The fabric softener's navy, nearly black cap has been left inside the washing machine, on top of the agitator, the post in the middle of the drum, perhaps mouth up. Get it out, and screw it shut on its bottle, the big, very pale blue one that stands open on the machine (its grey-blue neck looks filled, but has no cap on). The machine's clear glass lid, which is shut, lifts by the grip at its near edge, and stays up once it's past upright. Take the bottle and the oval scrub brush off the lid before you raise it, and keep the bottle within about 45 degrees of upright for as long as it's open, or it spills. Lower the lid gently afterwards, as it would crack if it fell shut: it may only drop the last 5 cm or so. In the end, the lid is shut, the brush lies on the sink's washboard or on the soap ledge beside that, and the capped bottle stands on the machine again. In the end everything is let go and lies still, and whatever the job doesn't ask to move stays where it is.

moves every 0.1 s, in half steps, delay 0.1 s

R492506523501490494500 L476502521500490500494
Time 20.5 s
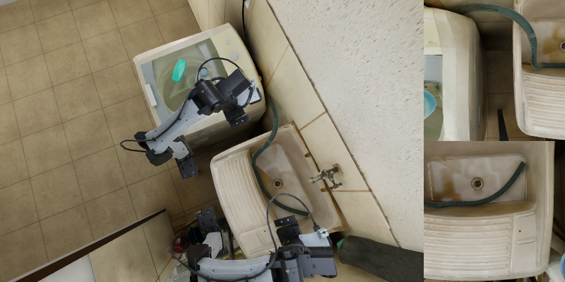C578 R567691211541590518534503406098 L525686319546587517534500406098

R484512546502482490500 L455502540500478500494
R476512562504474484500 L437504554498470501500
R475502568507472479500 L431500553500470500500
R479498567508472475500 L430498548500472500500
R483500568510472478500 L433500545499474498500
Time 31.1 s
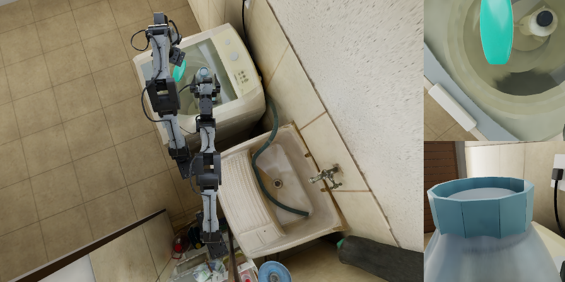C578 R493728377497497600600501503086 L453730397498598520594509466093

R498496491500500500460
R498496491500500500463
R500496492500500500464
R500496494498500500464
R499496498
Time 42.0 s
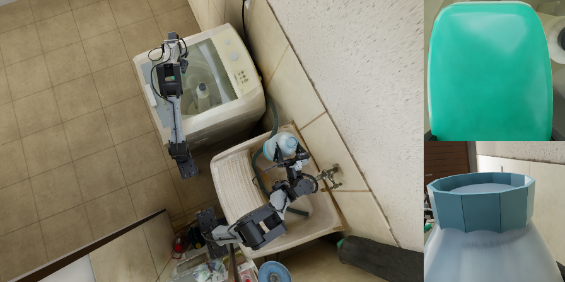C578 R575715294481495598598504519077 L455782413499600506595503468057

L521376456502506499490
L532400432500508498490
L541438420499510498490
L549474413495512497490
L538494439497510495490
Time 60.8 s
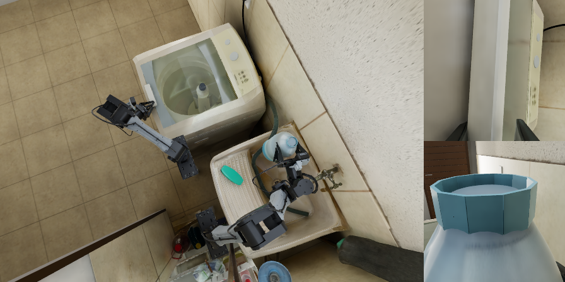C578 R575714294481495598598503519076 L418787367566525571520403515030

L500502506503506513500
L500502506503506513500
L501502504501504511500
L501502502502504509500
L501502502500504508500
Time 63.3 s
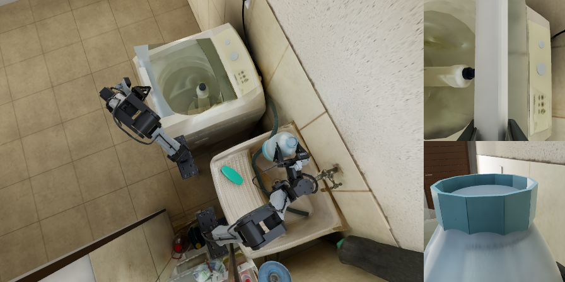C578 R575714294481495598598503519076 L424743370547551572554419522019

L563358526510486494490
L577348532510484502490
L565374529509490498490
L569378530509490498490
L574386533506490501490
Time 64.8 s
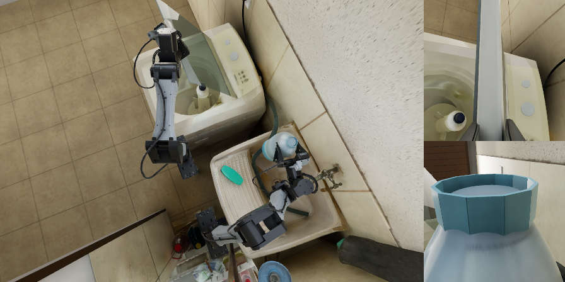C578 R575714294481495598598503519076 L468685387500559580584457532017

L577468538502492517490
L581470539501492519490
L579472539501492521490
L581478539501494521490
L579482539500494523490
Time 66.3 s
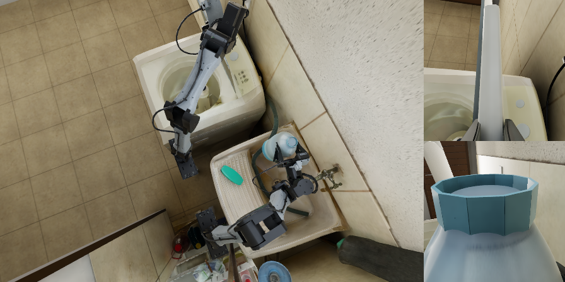C578 R575714294481495598598503519076 L502671400478552582592483535016

L524510519499498510490
L522512518499498510490
L517512515498498510490
L513514514498498508490
L509514513499498506490
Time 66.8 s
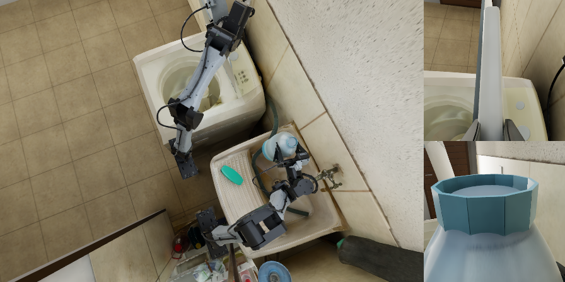C578 R575714294481495598598503519076 L505671401476551582592486535016

L508514510499498506490
L508514510499498506490
L508514510499498506490
L506514510
L502514509
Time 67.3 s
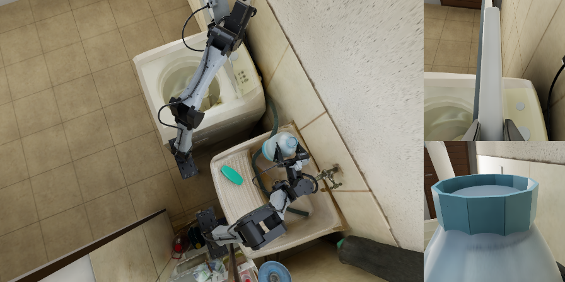C578 R575714294481495598598503519076 L506670401476551583593487535016

L500516508
L500516508
L500516508
L513512514501500488514
L527510517504500474509
L540508522508500461507
L549504527509502449500
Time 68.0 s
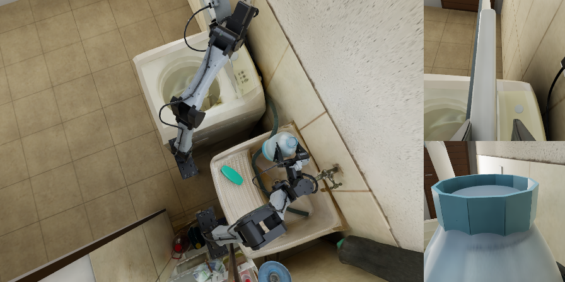C578 R575714294481495598598503519076 L507670402475549583592485537026

L561502530511506441500
L568502532512510435500
L572504533513512433500
L572506533513514433500
L571510530510514435500
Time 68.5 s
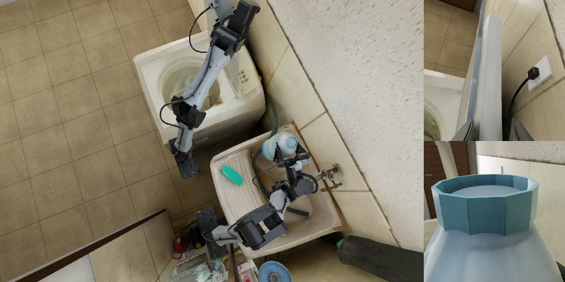C578 R575714294481495598598503519076 L514668405486545588584458535025

L567512527506516437500
L564516524505516439500
L562518524504514443500
L568522525504514445500
L572524526503514449500
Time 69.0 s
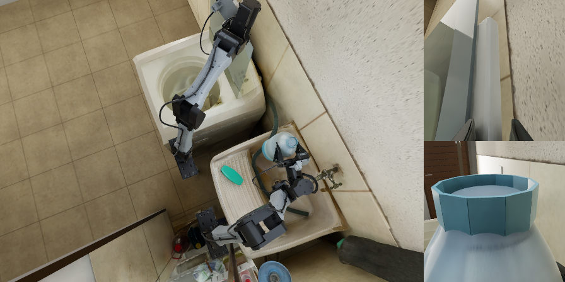C578 R575714294481495598598503519076 L526666410505536593565428524024

L544518515499512463500
L515512506496510476500
L480512489491506487500
L460512479491504496500
L452492471495502495500
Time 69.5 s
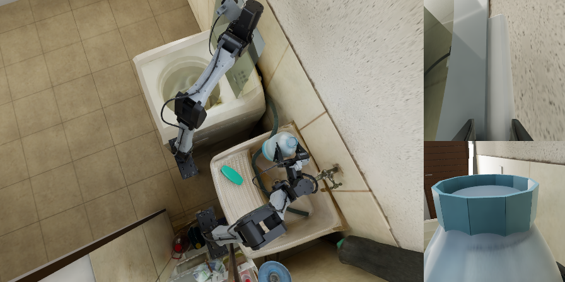C578 R575714294481495598598503519076 L533669412516533593553418520024

L446488470495502495500
L451466475502502492500
L453454476507502489500
L454448476509500490500
L456446479509500490500
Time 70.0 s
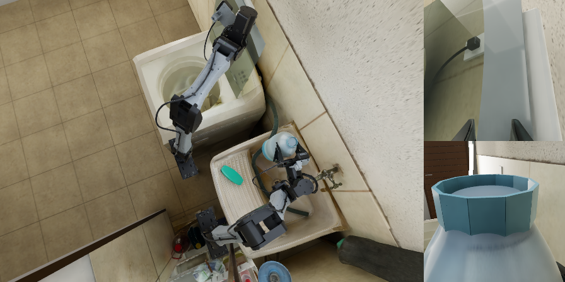C578 R575714294481495598598503519076 L529675409516539591555420525024

L459442481511500488500
L459444483511500488500
L465448485511500490500
L469444490511500488500
L473444491511500488500
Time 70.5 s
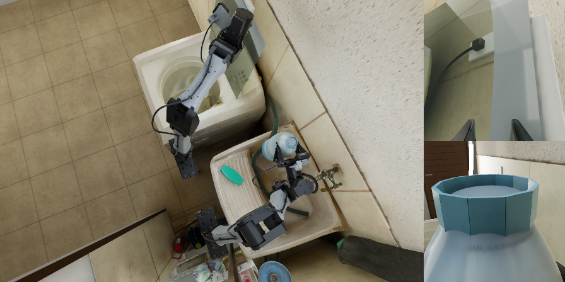C578 R575714294481495598598503519076 L526675407515540591555421525024

L473444491511500488500
L473444493511500488500
L473444491511500488500
L477450492511500490500
L487464495508502492500
L498488500
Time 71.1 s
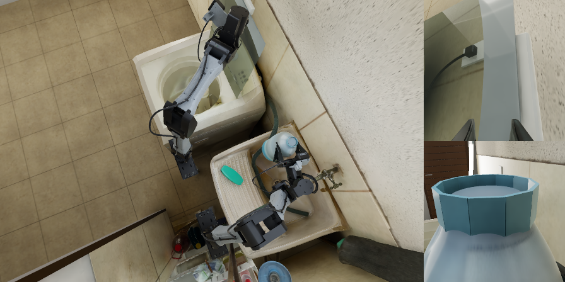C578 R575714294481495598598503519076 L522668406516535592552417522024

L503508503
L505518503
L503512503
L503510505
L501508504
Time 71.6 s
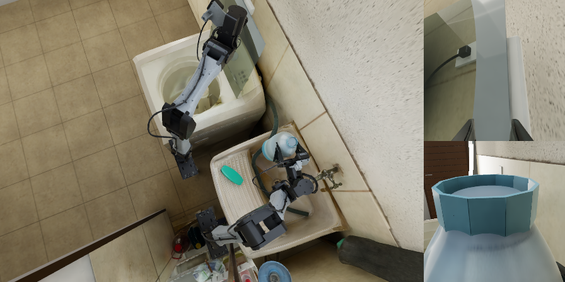C578 R575714294481495598598503519076 L522667405518533593551416520024

L501508502
L501508504
L501508504
L501508502
L501506502
L501506502
L501504502
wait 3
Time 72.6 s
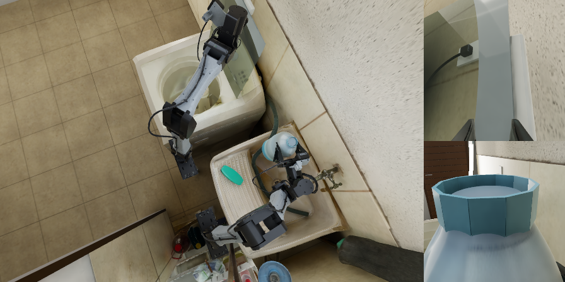C578 R575714294481495598598503519076 L522668406518534592551417521024

hold
L490526499493498504540
L481556501483498508540
L473584501475498510528
L478572498479498509507
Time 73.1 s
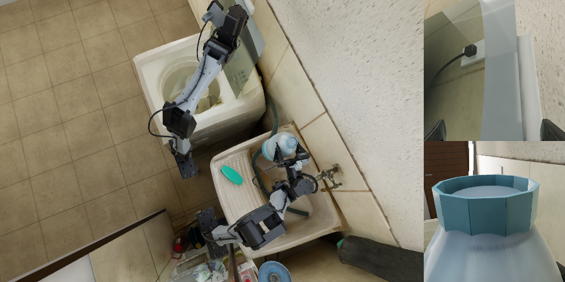C578 R575714294481495598598503519076 L521671406517537591552418524064

L478578497477498509500
L480582497475500510500
L472594497470500511500
L476576498475500508500
L479582495473500508500
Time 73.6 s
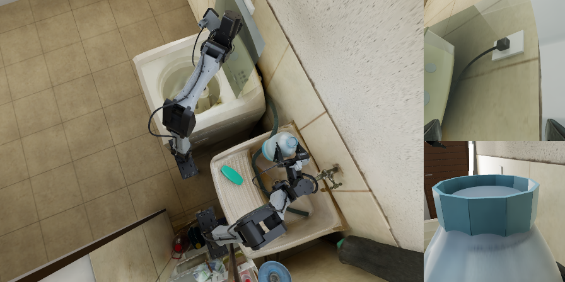C578 R575714294481495598598503519076 L516685407513550586556425535069

L479584493473500508500
L475598494468498511500
L477580494475498508500
L477582494473498508500
L475584492471498507500
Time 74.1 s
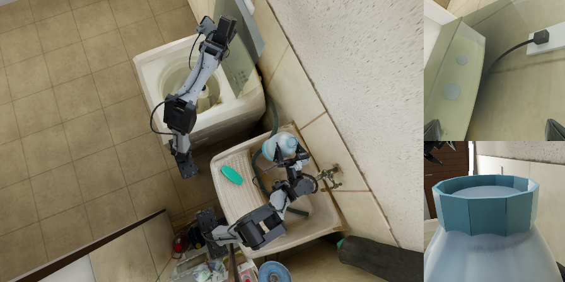C578 R575714294481495598598503519076 L512699407510562578558433546069

L471594493469498509500
L476578490473498508500
L476582488471498507500
L476582488472498505500
L469594490467498506500
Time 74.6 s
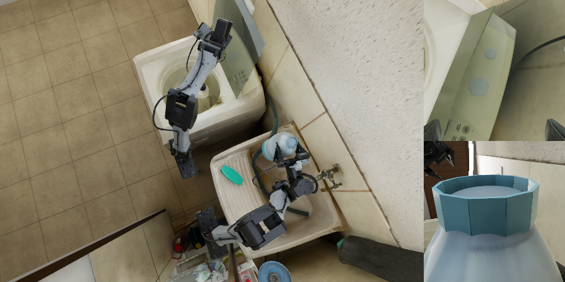C578 R575714294481495598598503519076 L508712408507572569559442556069

L474578489474498506500
L475582485472498505500
L475582483470498505500
L470594486466496506500
L475576485472496505500
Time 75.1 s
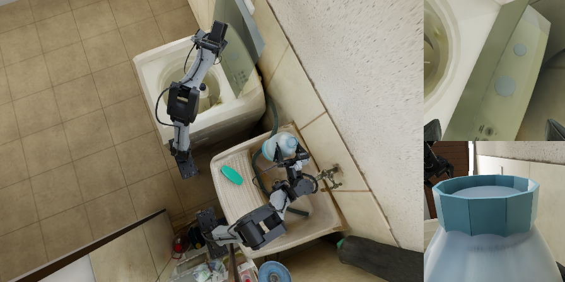C578 R575714294481495598598503519076 L504726408504582557559452565069

L476572488472496503500
L478564490473496501500
L473574493471496501500
L475560492475496502500
L477564486473496501500
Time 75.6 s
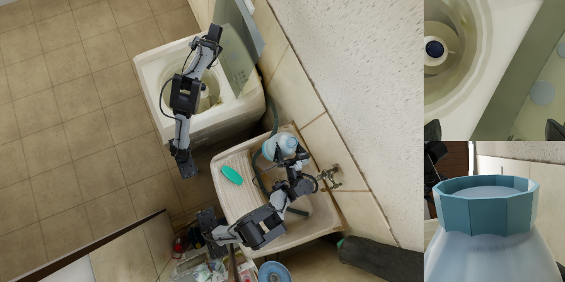C578 R575714294481495598598503519076 L499742408501590543558464573069

L478562488473496501500
L475574492469494500500
L476560488473496501500
L475564483471494501500
L476564481469494500500
